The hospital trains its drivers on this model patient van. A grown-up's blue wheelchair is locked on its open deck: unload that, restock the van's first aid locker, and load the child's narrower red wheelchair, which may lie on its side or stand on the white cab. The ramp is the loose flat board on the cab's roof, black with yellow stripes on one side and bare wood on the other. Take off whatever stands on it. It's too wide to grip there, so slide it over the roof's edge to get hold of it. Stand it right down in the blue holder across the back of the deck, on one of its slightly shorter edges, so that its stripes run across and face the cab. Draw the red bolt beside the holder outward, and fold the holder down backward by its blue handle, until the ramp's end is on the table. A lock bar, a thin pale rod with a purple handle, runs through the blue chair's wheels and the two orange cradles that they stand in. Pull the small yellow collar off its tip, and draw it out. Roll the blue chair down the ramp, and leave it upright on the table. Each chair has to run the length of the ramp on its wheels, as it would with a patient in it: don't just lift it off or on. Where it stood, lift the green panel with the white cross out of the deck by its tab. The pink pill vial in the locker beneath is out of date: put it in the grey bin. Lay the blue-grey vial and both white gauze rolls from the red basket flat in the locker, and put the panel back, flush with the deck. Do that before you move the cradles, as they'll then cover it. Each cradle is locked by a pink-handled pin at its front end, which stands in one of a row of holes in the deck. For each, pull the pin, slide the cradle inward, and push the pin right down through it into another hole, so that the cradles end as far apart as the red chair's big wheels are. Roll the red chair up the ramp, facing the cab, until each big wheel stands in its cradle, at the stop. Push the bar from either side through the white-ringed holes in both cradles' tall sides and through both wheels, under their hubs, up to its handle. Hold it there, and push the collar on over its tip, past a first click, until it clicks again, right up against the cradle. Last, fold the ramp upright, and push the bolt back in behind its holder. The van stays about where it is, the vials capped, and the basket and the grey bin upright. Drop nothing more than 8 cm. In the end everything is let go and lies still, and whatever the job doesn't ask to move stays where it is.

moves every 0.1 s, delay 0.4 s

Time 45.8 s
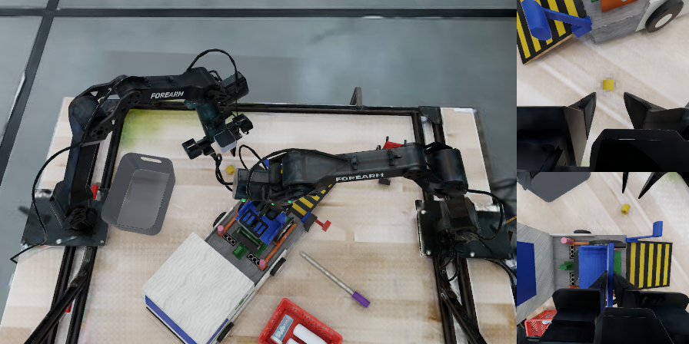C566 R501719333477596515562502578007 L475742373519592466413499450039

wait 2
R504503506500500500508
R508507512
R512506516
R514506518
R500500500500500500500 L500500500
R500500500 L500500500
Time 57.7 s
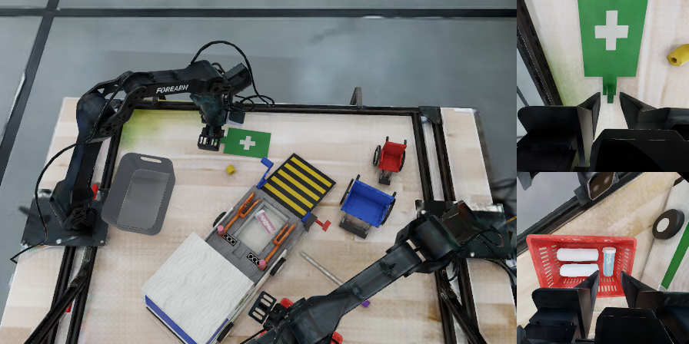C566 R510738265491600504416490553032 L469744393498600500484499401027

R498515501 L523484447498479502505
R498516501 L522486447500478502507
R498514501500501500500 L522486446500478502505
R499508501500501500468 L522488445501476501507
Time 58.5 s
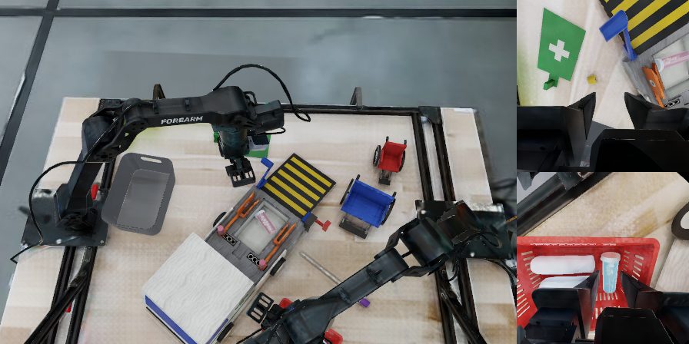C566 R509749266491599504416490554022 L484728355495600494536497407043

L520505455502478497500
R501494500 L515509468501485498500
R502487500 L510510477500490499500
R502476499 L505506489499496499500
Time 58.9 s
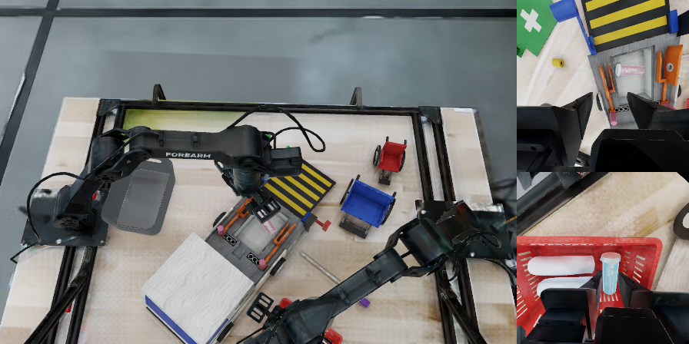C566 R509749266491599504417490554022 L492726332497600498566501425051

R502470500 L502501497
R502471499
R502476500
R501487500
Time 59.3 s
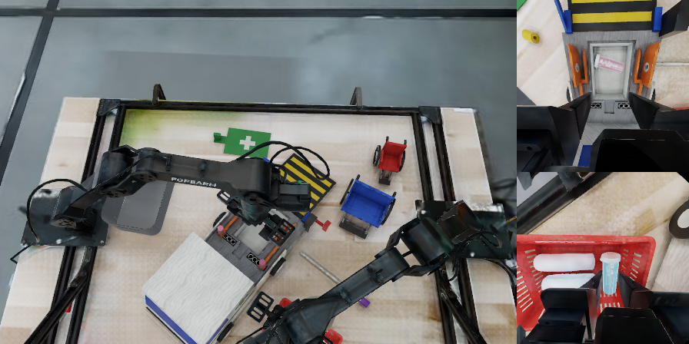C566 R509745266491600505416490554022 L496730322500600500577500436052

R500496500
hold
hold
hold
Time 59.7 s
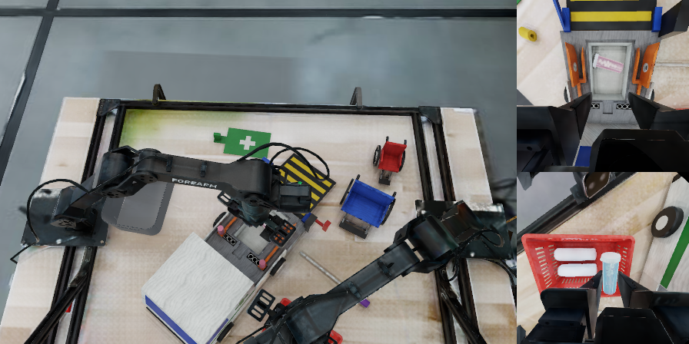C566 R510735266491600505416490554022 L496730323500600499577500436052

hold
L502503502499489499500
L504506504498479499500
L505509508495466499493
L506512510493459499493
L507514510492454500489
L507513510492454500493
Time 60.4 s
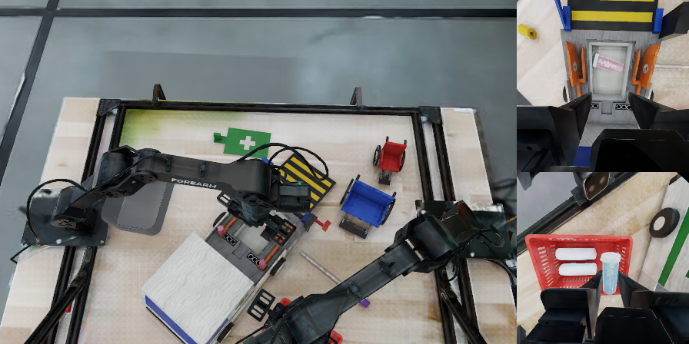C566 R510735266491600505416490554022 L497730323501600498585498447052

L507511509492455500490
L507512510492456501494
L506510508493464501493
L504508506494472501500
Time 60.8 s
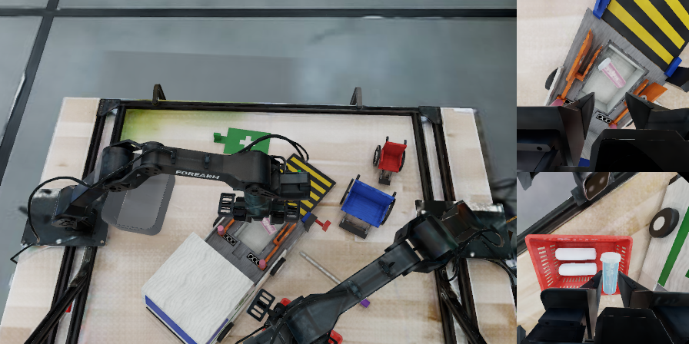C566 R510735266491600505416490554022 L500735328505600491600495505040

L502511502497487501500
L501514500499496501500
L501515499
L501516498
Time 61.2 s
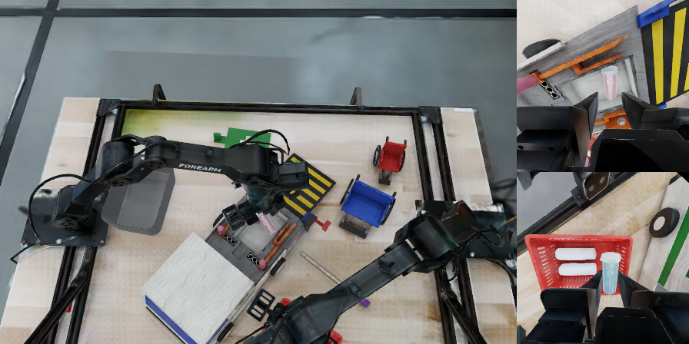C566 R510735266491600505416490554022 L502739331510599487585498553031

L501516498
L501515499
L500509500500500500469
L500503501500500500469
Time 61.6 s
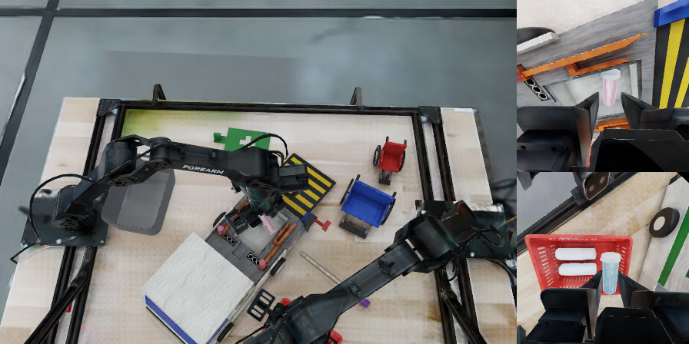C566 R510735266491600505416490554022 L503745331510599486582499557031

L499501500500500500478
L500501500500500500478
L500501499500500500478
L499494500
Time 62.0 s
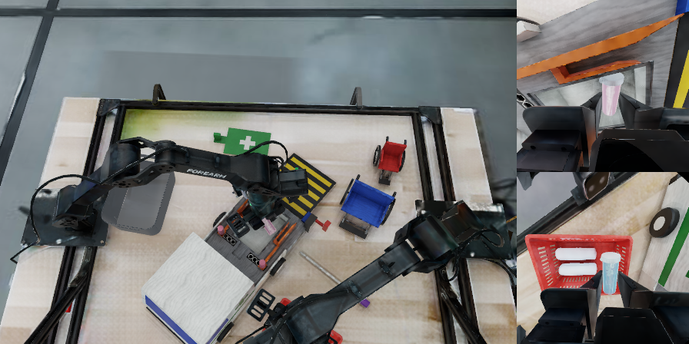C566 R510735266491600505416490554022 L503748331510599486582499557022

L498487501
L498476502
L499469502
L499471501
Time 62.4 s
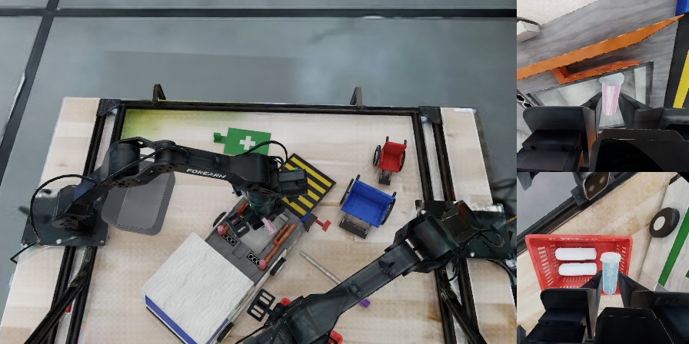C566 R510735266491600505416490554022 L503748331510599486582499557022

L499476502
L499487501
L499496500
hold
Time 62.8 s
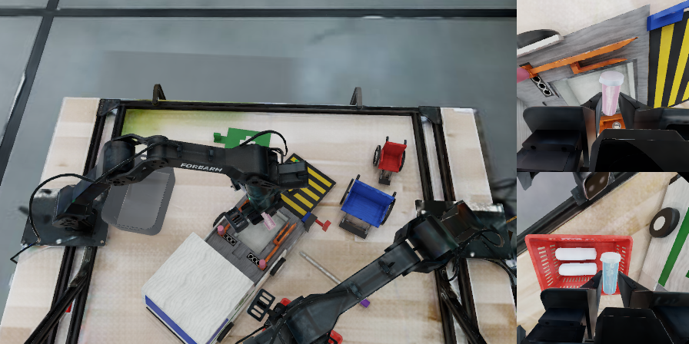C566 R510735266491600505416490554022 L502738332510599486582500557022

hold
hold
hold
hold
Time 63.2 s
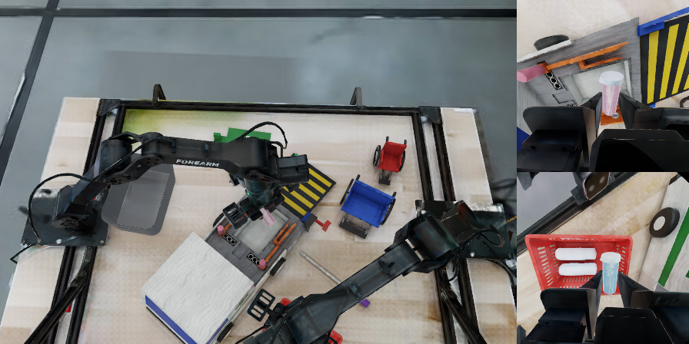C566 R510735266491600505416490554022 L502735332510599486582499557022

R499493506500505500490 L498491500501501500490
R497486513499510500490 L495482500502502499490
R496477525496519499490 L483475503503499501490
R496473532495524498490 L472474507504497503490
R497472542492531495490 L457483511503491508490
R499475548490534492490 L448493514501486510490
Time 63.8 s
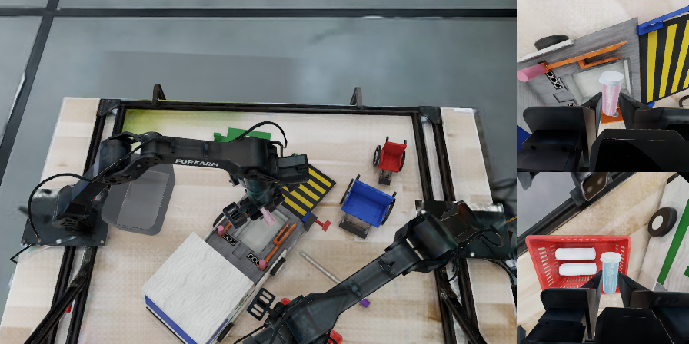C566 R509733268491600505420490559022 L501731332511599487583498556022

R496481552488537492490 L444501515499484511490
R493486552488538494490 L445503516499484509490
R484494551489539498490 L444503514498485506490
R476500549491539501490 L444502513497485504490
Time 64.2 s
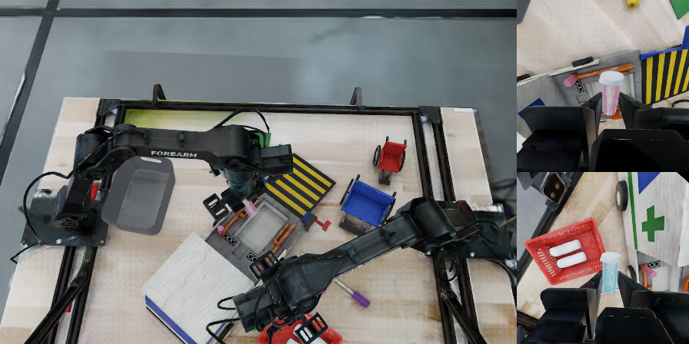C566 R507722284498600497450502587022 L486724336503600492577503564022

R469513543492540503490 L445499511496487499490
R466523538493540504490 L446496510497488495490
R473532526492536503490 L446497509500490490490
R480536518491531501490 L446499507502491487490
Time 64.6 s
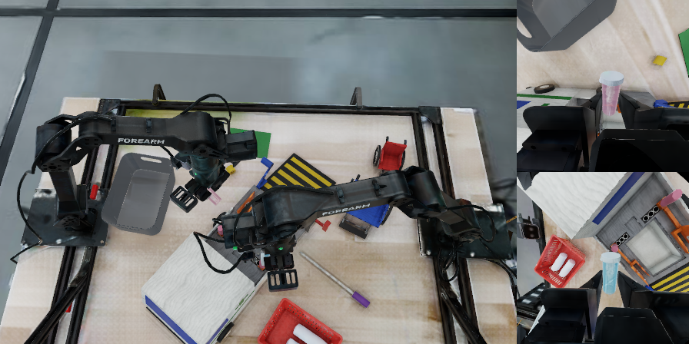C566 R502719306496599484502516599022 L464724343496599490561510579022

R489531509492521499490 L452507504503490490490
R494524505493514499490 L459514502504488494490
R498512501496507500490 L470515499503490498490
R500505500 L479514499501491500490
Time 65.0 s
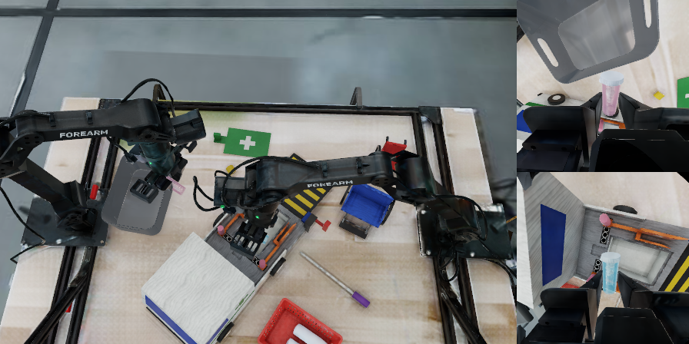C566 R492731319482596480549526583022 L442723348510599489549505587022

L490508499500495501490
L496503499
hold
hold
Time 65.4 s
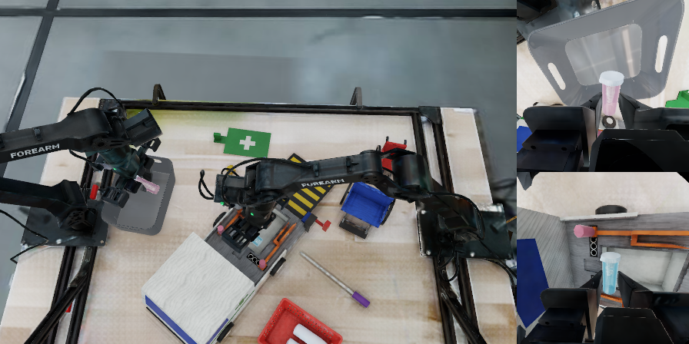C566 R491737321480595477560530574022 L429727348516599494537499593022

hold
hold
R500507501 L500508501
R499513501 L500516501
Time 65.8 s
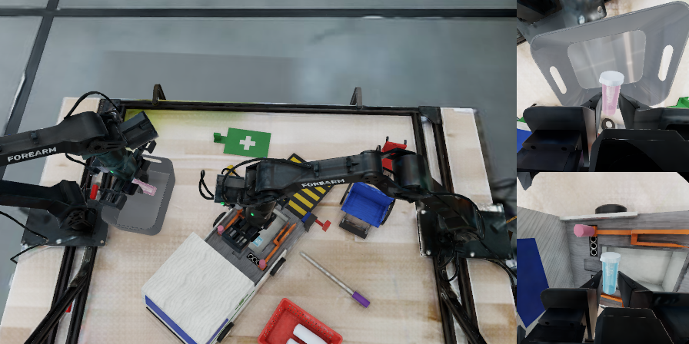C566 R491737321480595477559530574022 L428728348516599494535500594022

R500517500 L500525500
R499518500 L500529500
R500518500 L500527500
R500517500 L499522500
R500510499500500500514 L500517500
R499503501500500500507 L499516500
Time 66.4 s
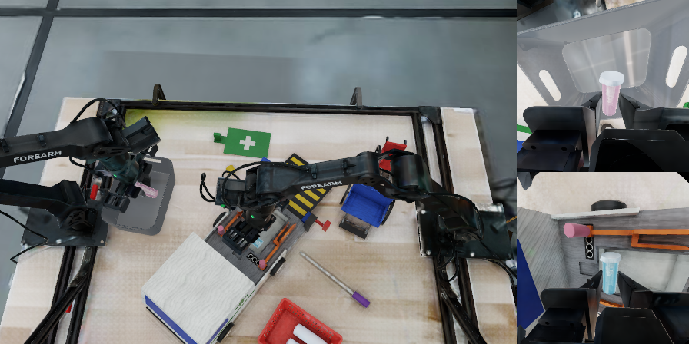C566 R491742321480595477559531575022 L428737348516599494535500594022

R500501501500500500506 L500509500500500500514
L499504499500501500514
L500500500500500500512
hold
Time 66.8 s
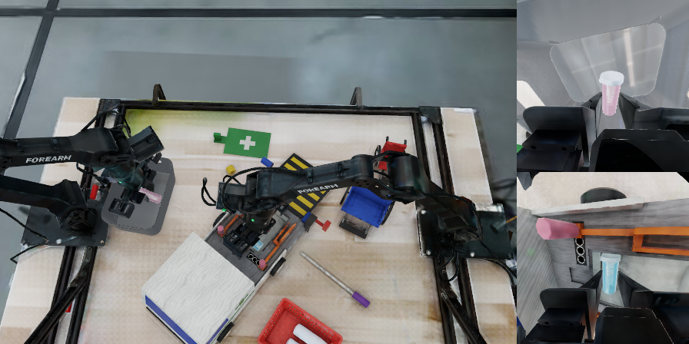C566 R491747321480595477559530575030 L428744348516599495535499594022

hold
hold
hold
hold
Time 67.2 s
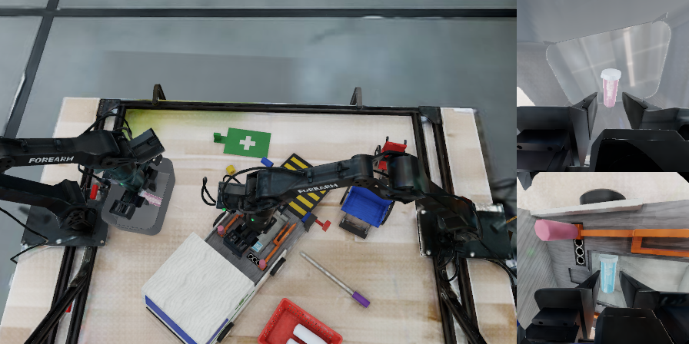C566 R491747321480595477559531575029 L428745348516599495535499594035

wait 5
R501490499 L500490500
R501480499 L499481499
R504468498501500499500 L500469500
R506461497 L500464500
R518459487504498496500 L505464506501514501500
R529461480506497493500 L509467511502527503500
R536473468508496491500 L517476520504539502500
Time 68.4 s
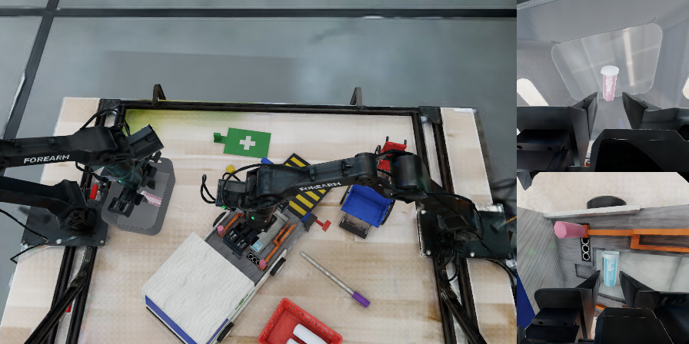C566 R491740321480595477559531575029 L428738348516599494535500594035

R538486461508496490500 L522486526505543501500
R537497455509497490500 L525493531505545500500
R536500454510499491500 L527495533505546499500
R531504452511501495500 L526498533505546499500
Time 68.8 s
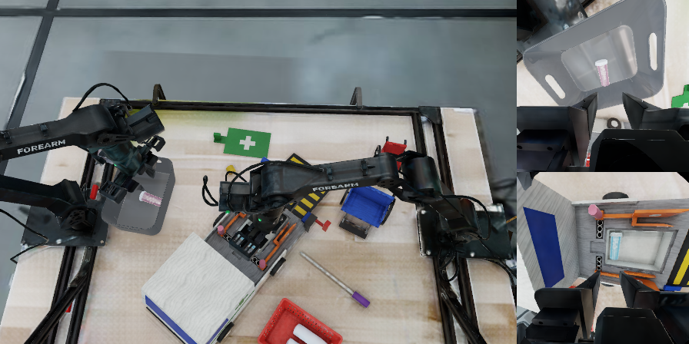C566 R500724313489598483558520579029 L432725352511599492562499579035

R528506450511503497500 L525500533505547499500
R523509449509503500505 L524503532504546500500
R520512448508502500505 L522505531504546500500
R517517454505499499500 L520508530503546500500
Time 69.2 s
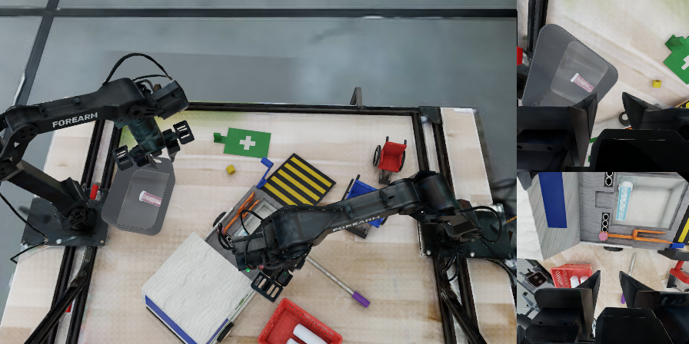C566 R513724293501600497557502582029 L444723364508599492596494526035

R513519459502497498500 L520509529503546500500
R509518471500496496500 L518512528502546501495
R508515479500496496500 L517514526502547501495
R504508490 L516516524502547500500
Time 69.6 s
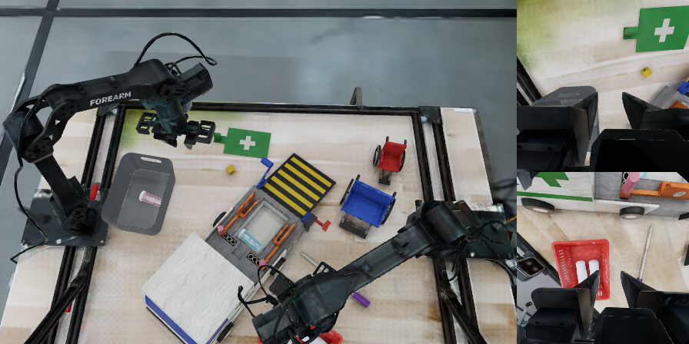C566 R521728272500600508558493581033 L453725376504600493592493462035

R501503497 L517516523502546499500
L517519521503545499500
L518519521504544499500
L515516516504536499500
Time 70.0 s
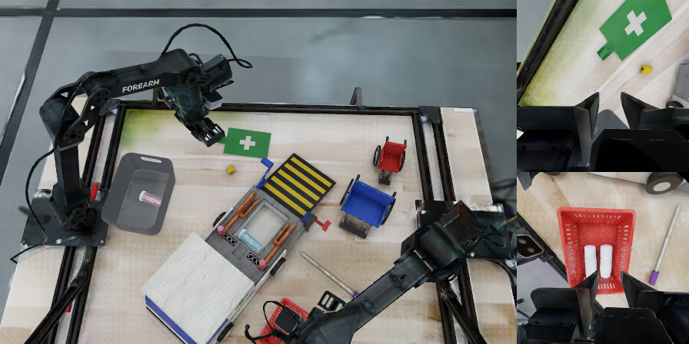C566 R524734263505600509554490584033 L460731386500600494551495414030

L512513512503527499500
L507506506502513499500
L502502502501505500500
hold
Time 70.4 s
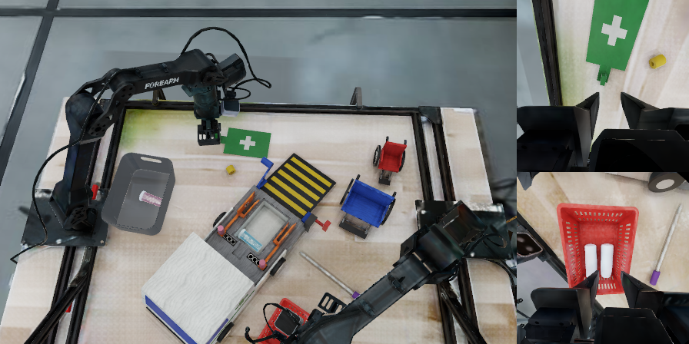C566 R523734263504600508554491584033 L467738393499600497494497400030

hold
hold
R500506500 L500507500
R501511500 L500513501500499499500
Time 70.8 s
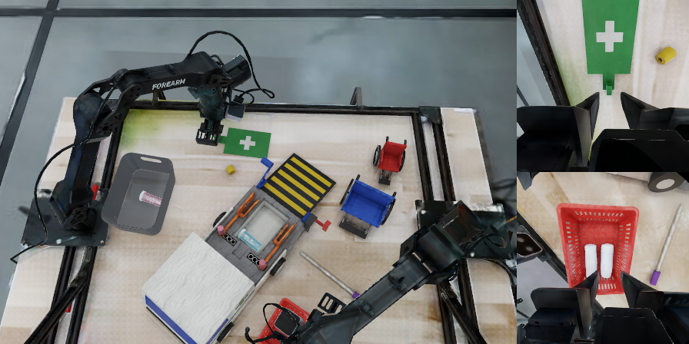C566 R523734263504600508554491584033 L468740394499600499483499401030

R501515501 L500518500
R500515501 L500519500
R500515500 L500518500
R500515501 L500516499499499501500
R500516501 L500510499499499501469
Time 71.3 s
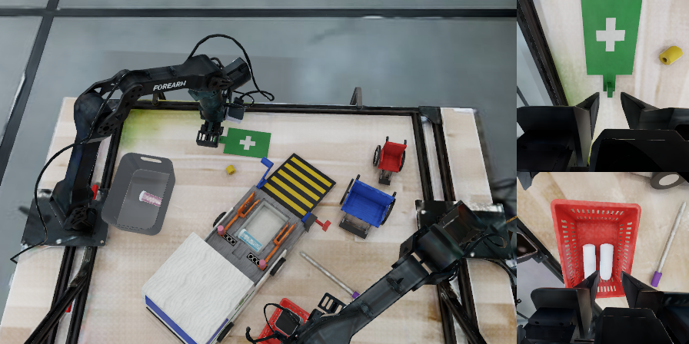C566 R524738264505599509554490584033 L468744395500600500483500401030

R501515500 L500503500500499500469
R501515500 L500500500500500499483
R500515501 L500500500500500500492
R500509500500501500467 L500500500500500500492
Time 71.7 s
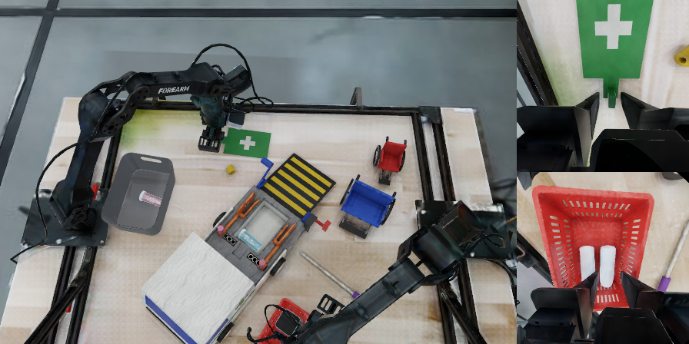C566 R524744264505599509554490584033 L468750394499600499484499401017

R500503500499501500467 L500500500500500500492
R500499501499501500479
R500500501500500500481
R499500500500500500481
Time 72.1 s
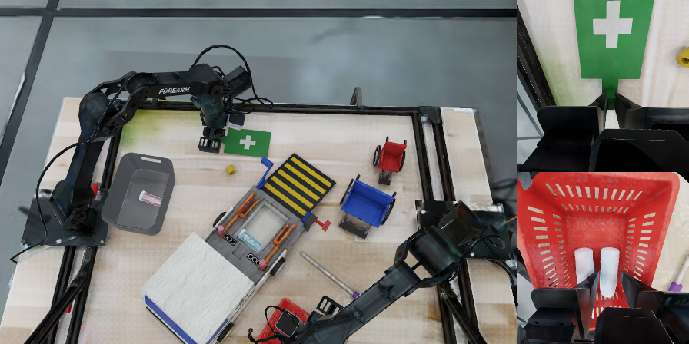C566 R525749264505600509554490584022 L468750394499600499485499401009

R500499499500500500481
L499494500
L500487500
L500484500
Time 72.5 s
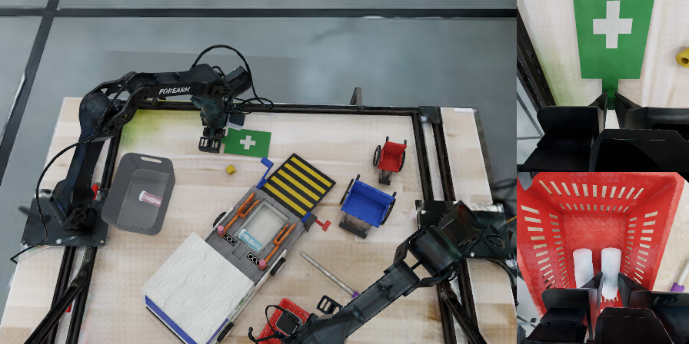C566 R525749264505600508554490584020 L468750394499600499484499401009

L500483500
R500494500 L500491499
R500487499 L501496500
R500477500
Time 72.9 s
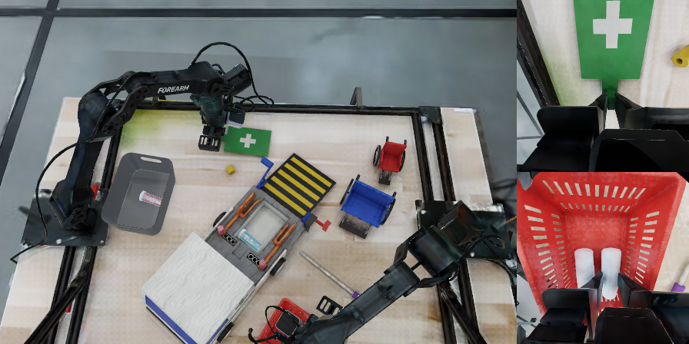C566 R525749264505600508554491584020 L468747394499600499485498401009

R499469500
R499471499
R500476500
R500487500
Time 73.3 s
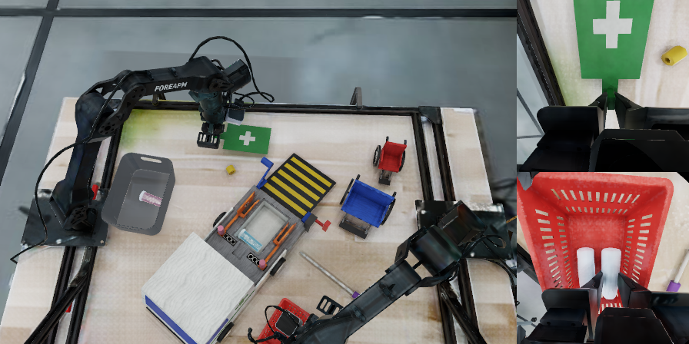C566 R524745264505600508554491584020 L468744394499600499484499401009

R500496500
hold
hold
hold
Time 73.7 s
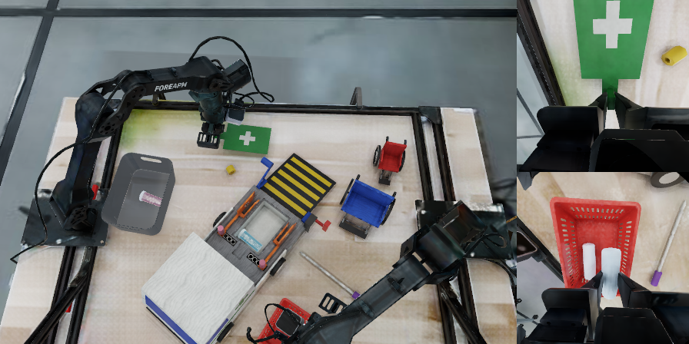C566 R524735264505600509554490584020 L468744394499600499484499401009

hold
R495494508500495501490
R490489516500490501490
R484483531501482501490
R479480539501476501490
R476481549503470501490
R475482554504468501490
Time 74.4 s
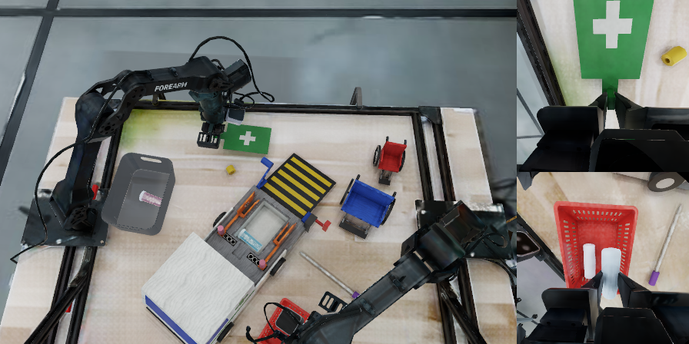C566 R522733266503600508549491587020 L468744394499600499484499401009

R475487557505468500490
R475490558505468500490
R476496558505468500490
R476500559505468500490
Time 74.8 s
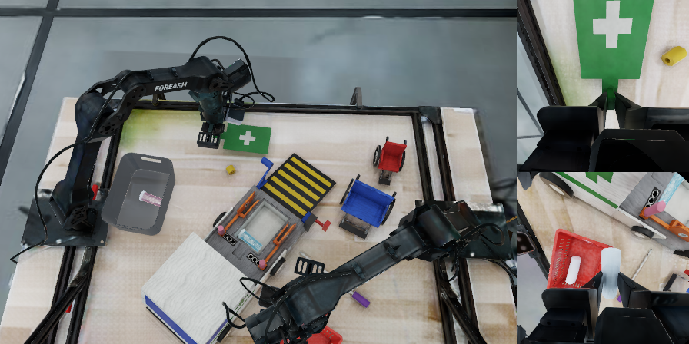C566 R513726284500599511513489599020 L468744394499600499484499401009

R476507558505468501490
R476513556505467501490
R479521549505469503490
R482525543506470504490
